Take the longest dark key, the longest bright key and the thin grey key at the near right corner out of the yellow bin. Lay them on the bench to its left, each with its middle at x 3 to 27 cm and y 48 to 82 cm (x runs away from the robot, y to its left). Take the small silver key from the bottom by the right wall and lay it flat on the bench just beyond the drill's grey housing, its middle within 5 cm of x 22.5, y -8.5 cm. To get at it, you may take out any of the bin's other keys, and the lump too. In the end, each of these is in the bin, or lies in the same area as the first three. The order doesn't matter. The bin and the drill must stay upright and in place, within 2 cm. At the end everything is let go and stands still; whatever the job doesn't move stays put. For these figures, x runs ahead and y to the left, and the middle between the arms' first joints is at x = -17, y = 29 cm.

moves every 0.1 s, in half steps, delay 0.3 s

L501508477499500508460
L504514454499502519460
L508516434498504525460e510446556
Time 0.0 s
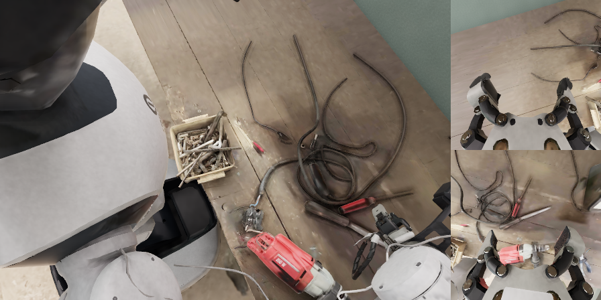C571 R592641256545580541567500426121e516618176 L511639411579560506510497401120e403645388

L507516429498504525460e515432564
L504518439501504524460
L506516438499504523460
L508516432498504525470e553448544
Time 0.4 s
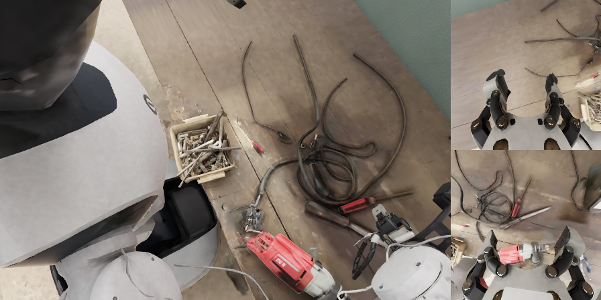C571 R592641256545580541567500426121e516618176 L511641401571571504510496401070e406640393

L509512437499504523483e545428549
L504514443501502524494
L504516437500502526500
L506514444499504523500
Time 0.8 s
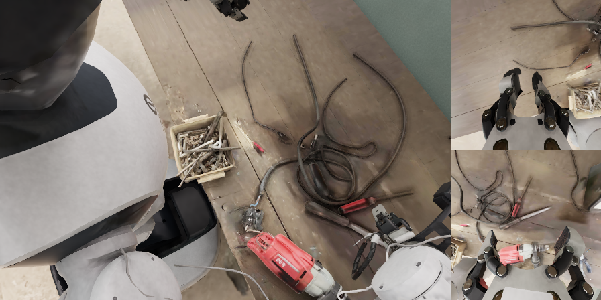C571 R592641256545580541567500426121e516618176 L513645388557582501509495401019e414630401

L507512447502504522500
L505516440500502526500
L505514441501502524500
L504512443502502522500
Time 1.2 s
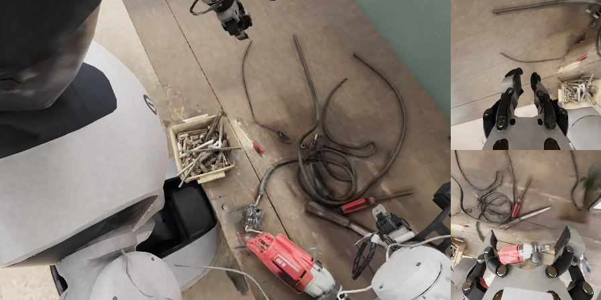C571 R592641256545580541567500426121e516618176 L514648374540592499509495401016e428613408

L501514435499502523500
L500514437500502522500
L494516437500502522500
L486518434500502522500
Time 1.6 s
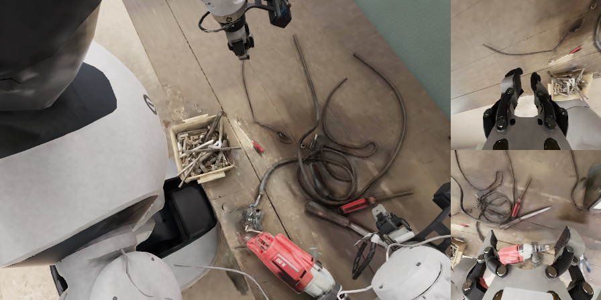C571 R592641256545580541567500426121e516618176 L514651360523597497509495401016e443601408

L483516435500502522500
L476514436499502519500
L474514437499502517500
L470516436499502517500
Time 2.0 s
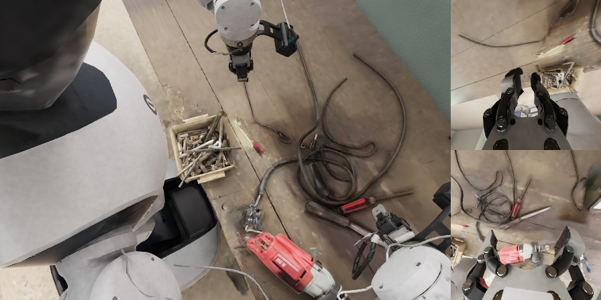C571 R592641256545580541567500426121e516618176 L512654347507600495508494401016e456595402

L464514440500502515500
L461512447503500510500e532366448
L455510456506500507500e528380442
L451512456506500507500e525410443
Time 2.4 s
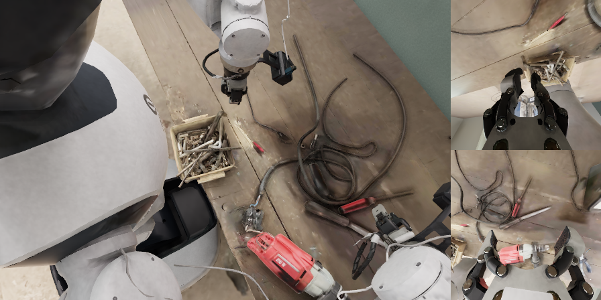C571 R592641256545580541567500426121e516618176 L506657333494599491507492401016e465586395

L452510459506502507500
L451510456504502506500
L449514455501502507500
L456516465502502505500
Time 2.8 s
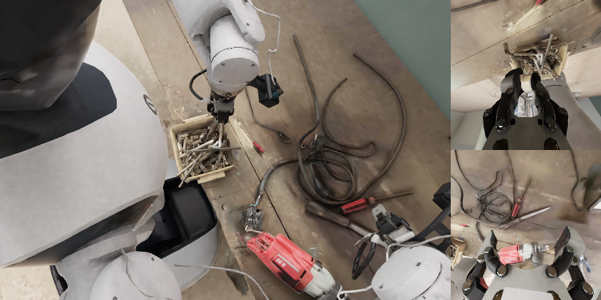C571 R592641256545580541567500426121e516618176 L498658323489599492508493401016e470570387

L463514470500502504500e516482466
L471512475
L485508489
L488512493e507484477
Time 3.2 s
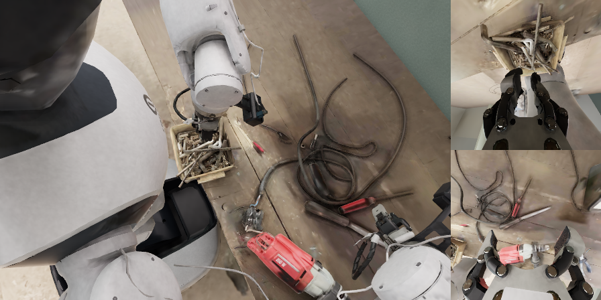C571 R592641256545580541567500426121e516618176 L488661314484598492508493401016e474565379

L490518494e508478471
L492520499504502502500
L492516499
L494514498
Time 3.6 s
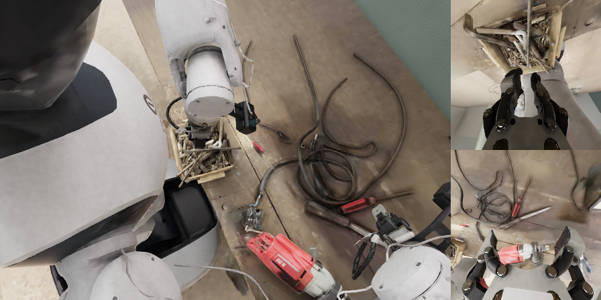C571 R592641256545580541567500426121e516618176 L486663311484598492508493401016e476564375

L494512498e500472468
L493512497e500462459
L500510504
L497510503
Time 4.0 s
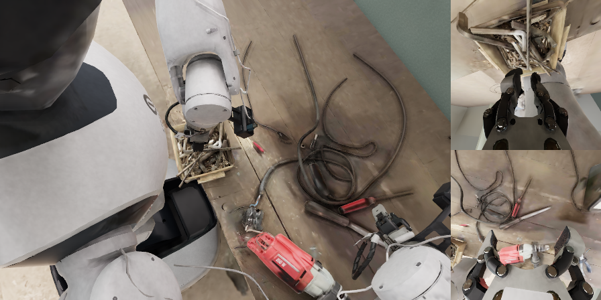C571 R592641256545580541567500426121e516618176 L484666310483598492507494400016e477563372

L496506500e497474471
L496504500e497474471
L503502508
hold
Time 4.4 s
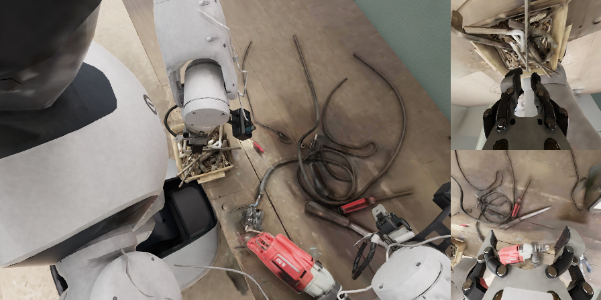C571 R592641256545580541567500426121e516618176 L483668309483598492508493401016e477558367

hold
hold
hold
L500504500
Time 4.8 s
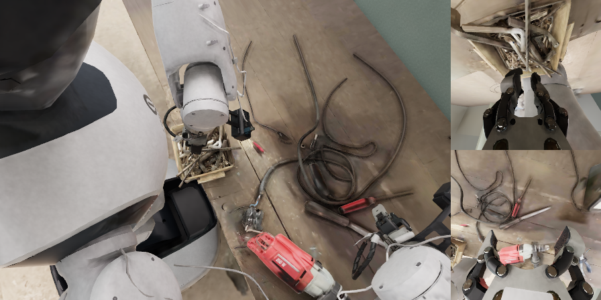C571 R592641256545580541567500426121e516618176 L483668310483598493507495400016e477556364

L498508499
L496512498e500486474
L496508498e498480467
L502508505
L501510503
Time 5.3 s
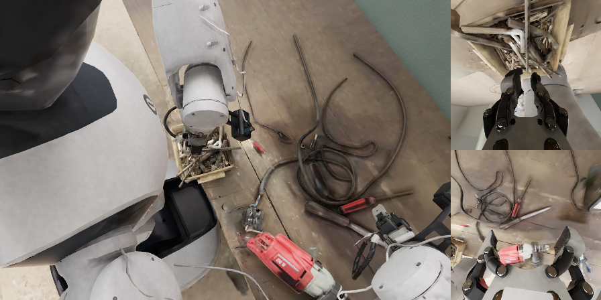C571 R592641256545580541567500426121e516618176 L483669310483598493507494400016e477556363

L497512501
L496508500e501492481
L496508498e500490478
L499510502
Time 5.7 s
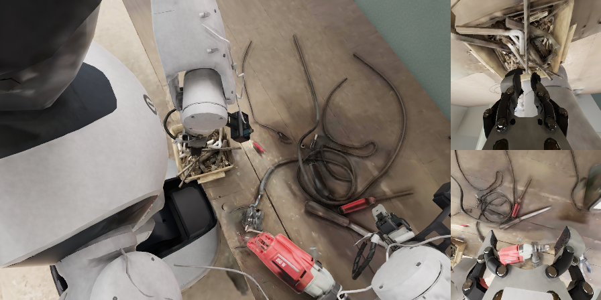C571 R592641256545580541567500426121e516618176 L483671310484598493507494400016e477554359

L497512501
L497508501
L497508501
L498512499
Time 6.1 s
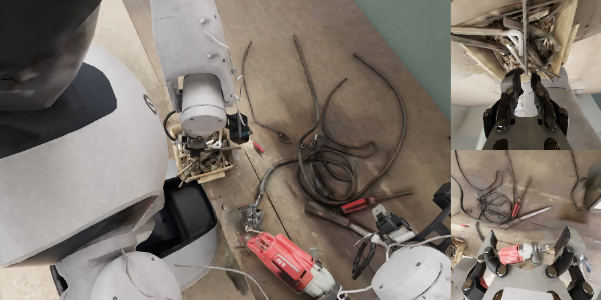C571 R592641256545580541567500426121e516618176 L483673310484598493507494400016e478554357

L498512499
L497510501e503500488
L497512501e503500488
L499510502
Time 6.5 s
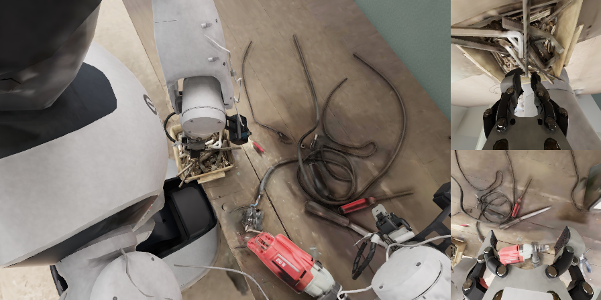C571 R592641256545580541567500426121e516618176 L482675310483598493507495400016e479555356

L498510499
L498512499
L497510501
L497506501
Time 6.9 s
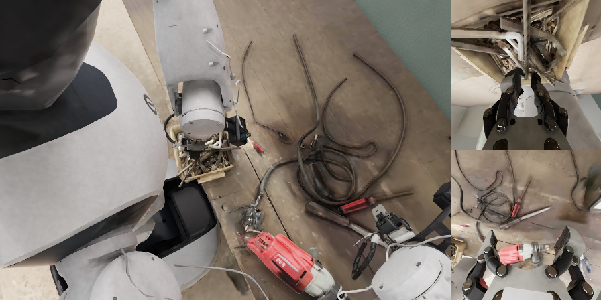C571 R592641256545580541567500426121e516618176 L482676310484598493507495400016e480555355

hold
hold
hold
L498502499499500502484
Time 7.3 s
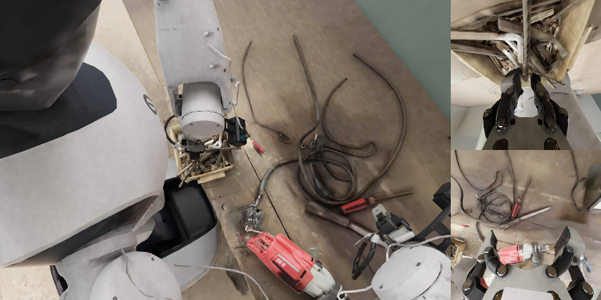C571 R592641256545580541567500426121e516618176 L482678310484598493507494400016e480556355

L498500499499500502484
L500500500500500500493
L499500502500500500495
L500500500500500500495
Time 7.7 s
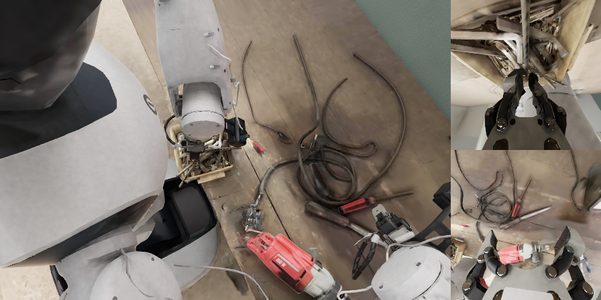C571 R592641256545580541567500426121e516618176 L482678310483598493507494400006e480555355

L500500500500500500495
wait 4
L500474500
L500448500
L502432516
L500430530503500499495
L498456553504498500495
L498484564504498500495
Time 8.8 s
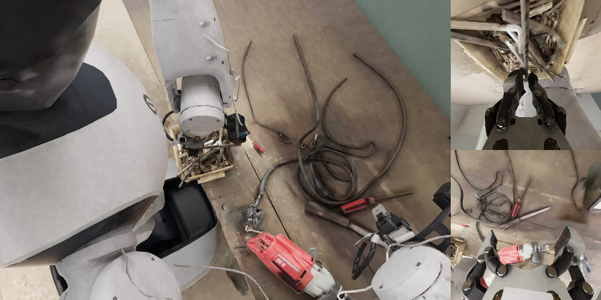C571 R592641256545580541567500426121e516618176 L481670311482598493507494400006e476551357

L493498575506496502495
L494498545
L494498545504498502495
L493498560504498502495
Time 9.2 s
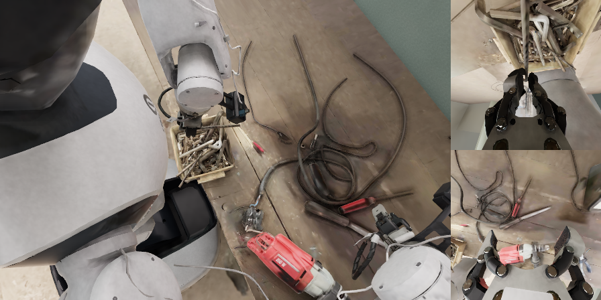C571 R592641256545580541567500426121e516618176 L480664324482598497508498400006e468545363

L494498573506496502495
L494500545e484502528
L495500543504498502495e483504530
L492500557503498503495
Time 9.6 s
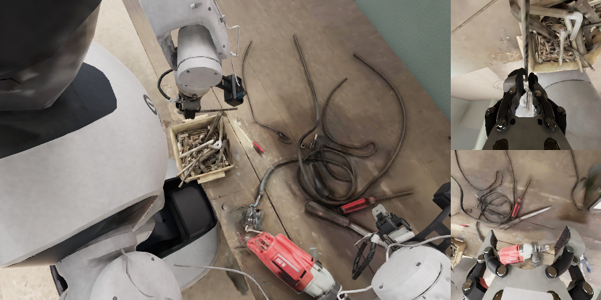C571 R592641256545580541567500426121e516618176 L479664335480598500509501400006e464544367

L492500572506496502495
L496498546
L494498545502496501495
L493500560504498502495
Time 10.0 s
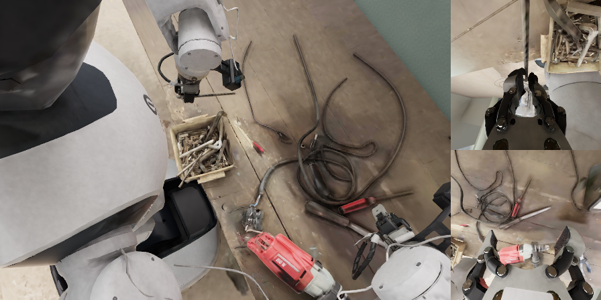C571 R592641256545580541567500426121e516618176 L478664346479598503510505401006e460543372

L492500572506496502495
L496498546e481504525
L498498547504496502495e480506527
L495500559504498502495
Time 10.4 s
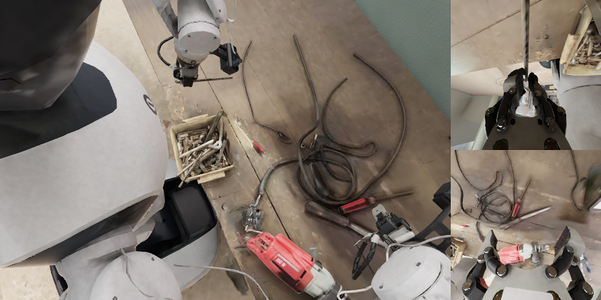C571 R592641256545580541567500426121e516618176 L476664357477597505511508401006e456542376

L493500571506496502495
L496498546
L498498547
L496500561504498502495
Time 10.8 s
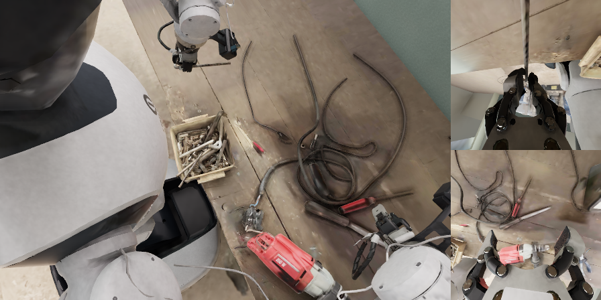C571 R592641256545580541567500426121e516618176 L475664369476597508513511401006e452543379

L493500575506496502495
L496498546e483506519
L496498546504496500495e483508521
L495500559504498500495
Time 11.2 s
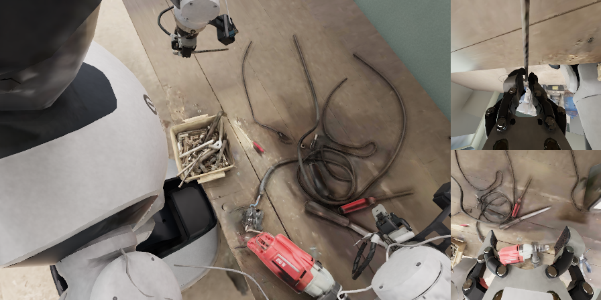C571 R592641256545580541567500426121e516618176 L474664378475596510514514402006e450543381

L492500572506496502495
L496498546
L498498547504498502495
L494500562504498502495
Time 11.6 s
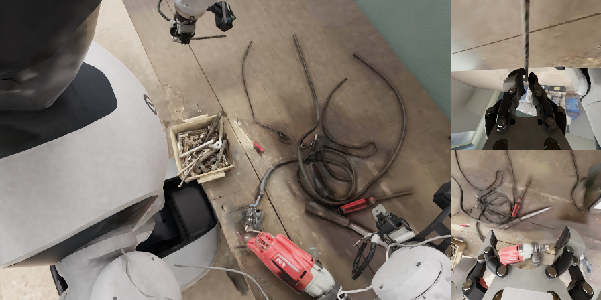C571 R592641256545580541567500426121e516618176 L472664391473595513515518403006e447544384

L493500575506496502495e486514523
L494500547e489512517
L495502543504498500495
L495502560504498502495
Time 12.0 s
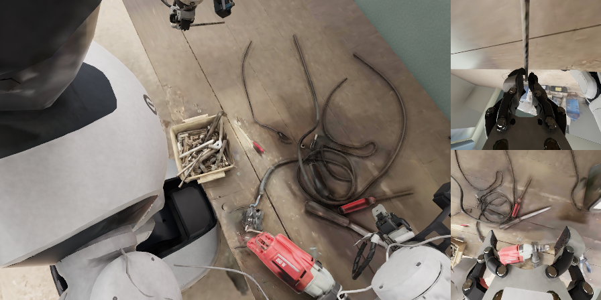C571 R592641256545580541567500426121e516618176 L471664401472595515516520403006e446544385

L493502575506496502495
L495500548
L496514542e499520519
L495530554504498502495e505532526
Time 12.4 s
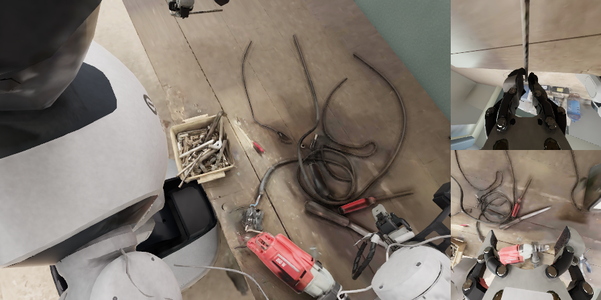C571 R592641256545580541567500426121e516618176 L470664414470594518517524404006e445547389

L491536559506496502495
L495550539
L497560518
L498558506
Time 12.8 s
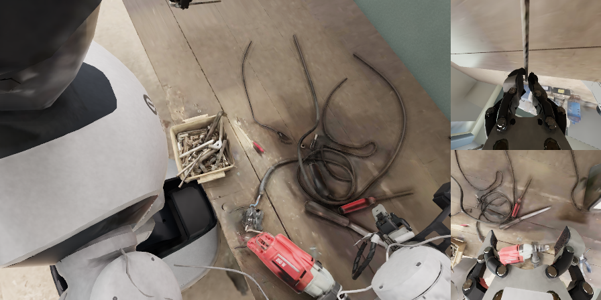C571 R592641256545580541567500426121e516618176 L469668424469593521518527406006e446552392

L500544504
L503534503
L502530501
L503526499e501522513
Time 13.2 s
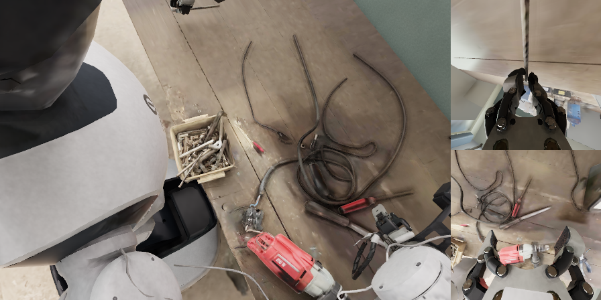C571 R592641256545580541567500426121e516618176 L468679427468593521519528406006e450559395

L503520499e499520513
L503516497
L504514500
L504514500
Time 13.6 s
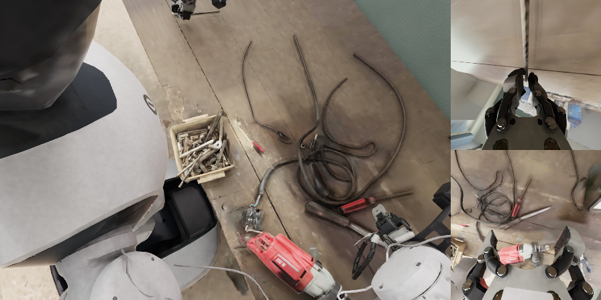C571 R592641256545580541567500426121e516618176 L468683427468592521518528406006e451563397

L504512500
L503512499
L504510500
L504504500
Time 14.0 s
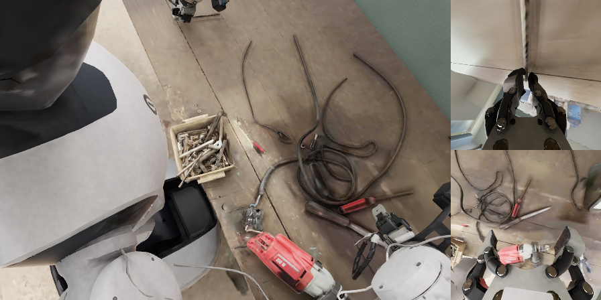C571 R592641256545580541567500426121e516618176 L468686427468592521518528406006e452565398

L504500500
L504500500
L504500500
L504500500
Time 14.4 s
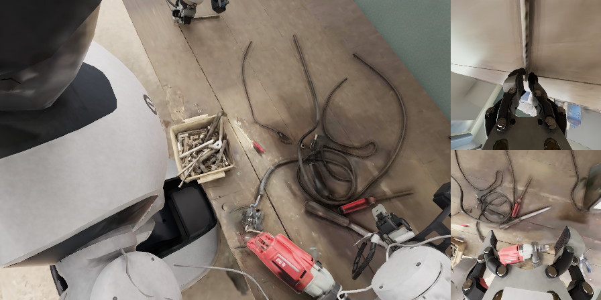C571 R592641256545580541567500426121e516618176 L469687427469593521519528406006e453566398

hold
hold
hold
L500500500500500500514
L500500500500500500513
L500500500500500500510
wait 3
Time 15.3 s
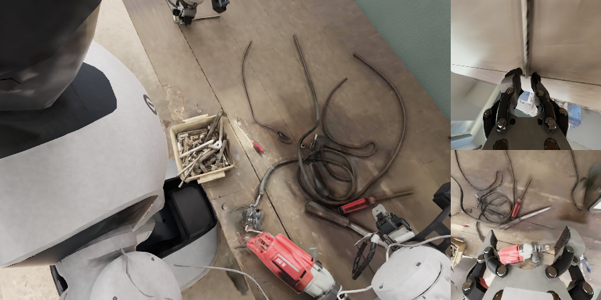C571 R592641256545580541567500426121e516618176 L469687427469593521519528406017e452566398

hold
L500470500
L500440500
L503410488
L505396476499500497500
L513430453496502494500e453452489
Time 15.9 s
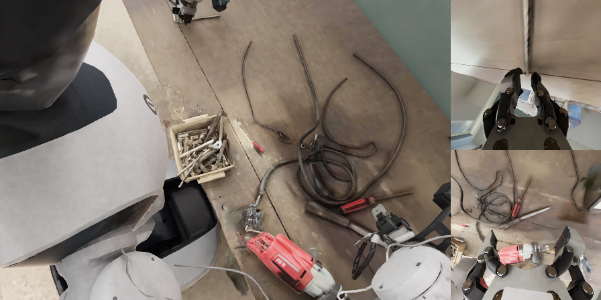C571 R592641256545580541567500426121e516618176 L469684427469593521518528406017e451563397

L517468438496502494500e467478497
L514488424493502495500
L510492450495504496500
L509496452495504496500
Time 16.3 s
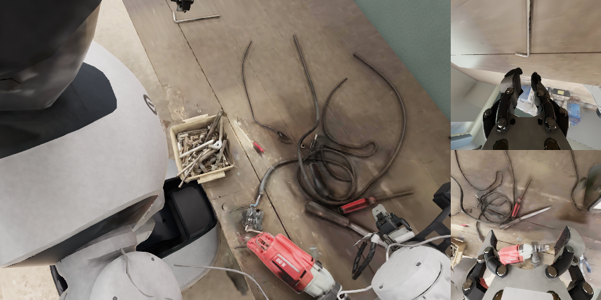C571 R592641256545580541567500426121e516618176 L470668419471594520519526405017e443553394

L514500439495502496500
L518500425493502495500
L512500449
L510500450497504497500e496506505
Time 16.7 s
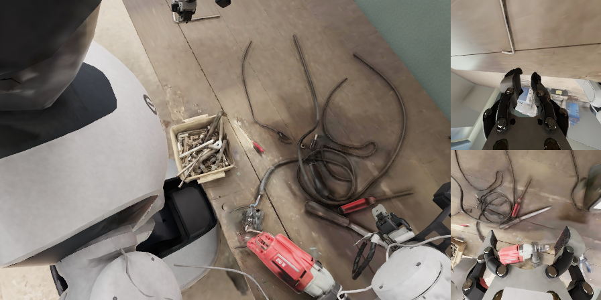C571 R592641256545580541567500426121e516618176 L473667407474595517518522404017e442551394

L512502438496504494500e497508507
L512502423493504495500
L509502447
L510502448495502496500
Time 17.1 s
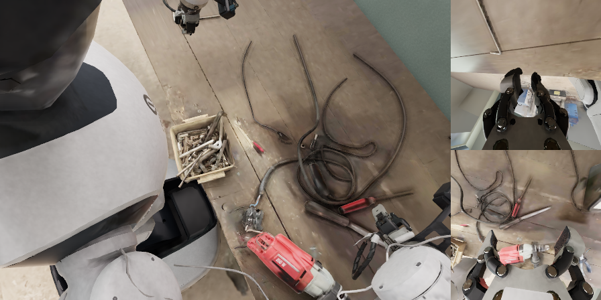C571 R592641256545580541567500426121e516618176 L476667396478596515517519403017e443551393

L513502436495502496500
L513500425493504495500
L510500450495504496500e506514507
L510502450497504497500e508516507
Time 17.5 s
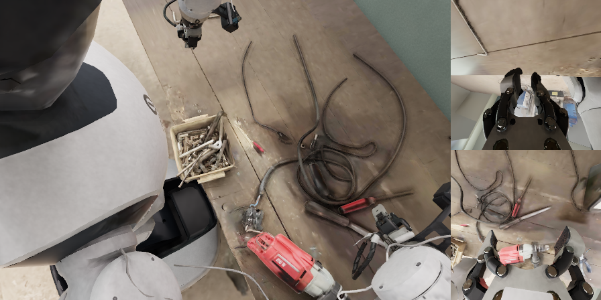C571 R592641256545580541567500426121e516618176 L478667386481597512517516403017e444552393

L511502435495502496500
L514502424493504495500
L508502449494502498500
L508502449494504498500
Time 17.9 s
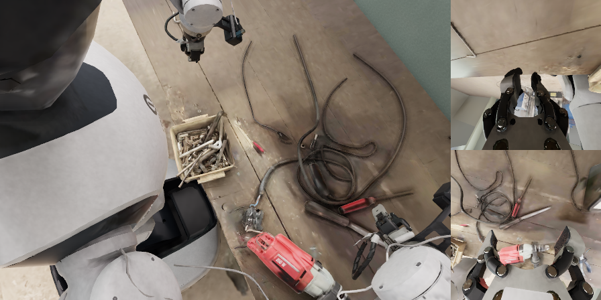C571 R592641256545580541567500426121e516618176 L481667374484598510516512402017e446554394

L512500438495502496500
L513500425495504496500
L508502449e528496479
L508502449495504496500e530494475
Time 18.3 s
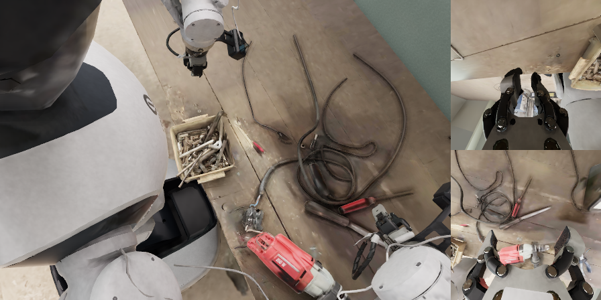C571 R592641256545580541567500426121e516618176 L483667361488599506516508402017e451556392

L514500441496504494500
L514500428495504496500
L508502449
L510500450497502497500e529490466
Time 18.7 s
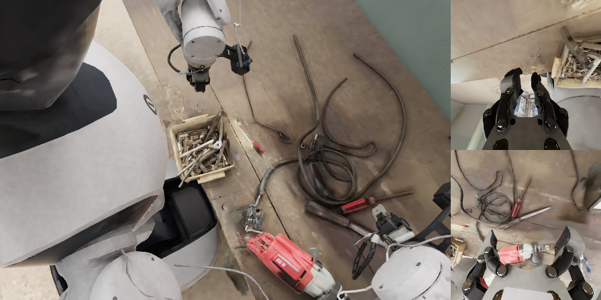C571 R592641256545580541567500426121e516618176 L485668351490599503514505401017e457556389

L515500437496502494500e535488458
L520500430497506492500
L511500453497504497500
L508500449494502498500e524490462
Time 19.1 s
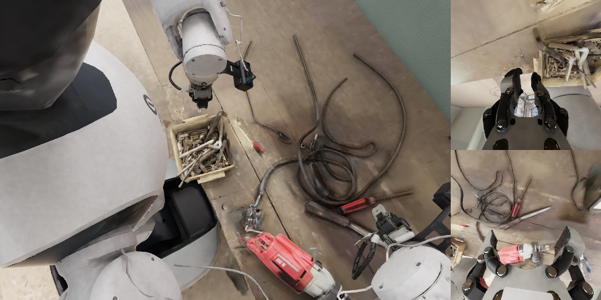C571 R592641256545580541567500426121e516618176 L488668339493600500514501401017e463557384

L513500443495502496500e526486452
L515500448498504495500
L512500455498502495500
L506500470e510482461
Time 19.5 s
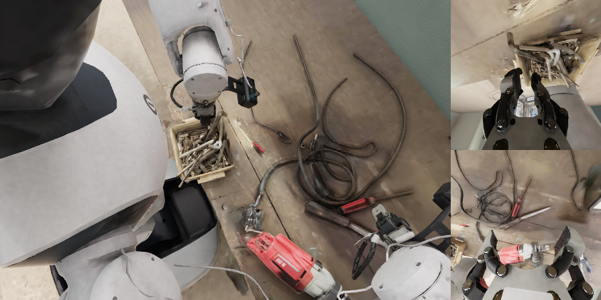C571 R592641256545580541567500426121e516618176 L490668327496600497512498401017e469556377

L504506476e508476454
L511508485501502498500
L507510483
L503508486498500499500e506488470
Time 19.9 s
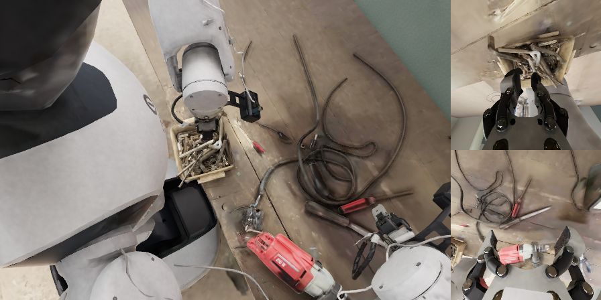C571 R592641256545580541567500426121e516618176 L492668318499600496511496401017e473555369

L501506487e503482467
L506504496502500496500
L505504493
L502506490
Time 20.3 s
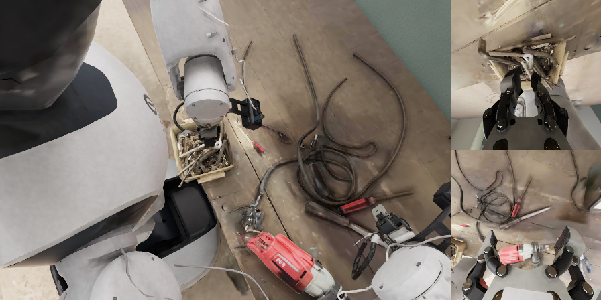C571 R592641256545580541567500426121e516618176 L493670315499600494510494401017e475553364

L500506489e504492476
L501504492498502499500e499488476
hold
L500500504
